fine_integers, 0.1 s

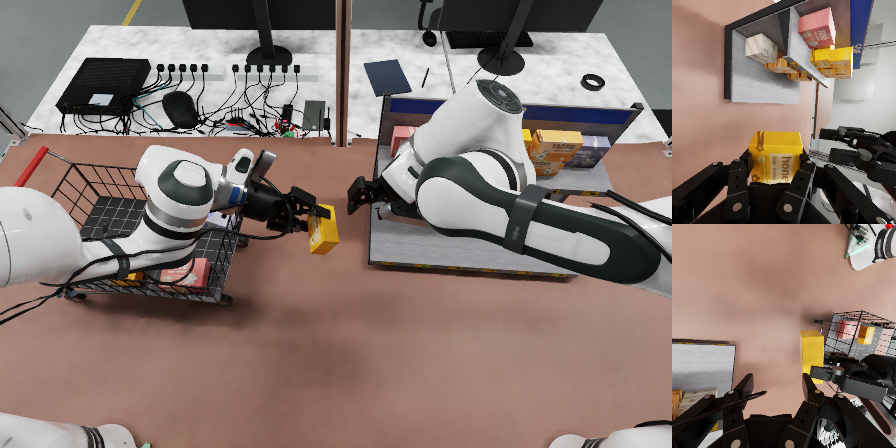R 434 -43 370, 7 44 -89, -14 89 43, 68. L 439 53 321, 0 -87 -50, 2 -50 87, 58. Camera -6 10 1011, 54 1 -84, 2 -100 0
43394,-4287,36958,-1829,29556,6869,6769,43880,5269,32126,20901,185,-137,5789

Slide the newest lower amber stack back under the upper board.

41202,-2169,39151,-2327,29804,7636,6801,43970,5239,31767,20979,134,10,1746
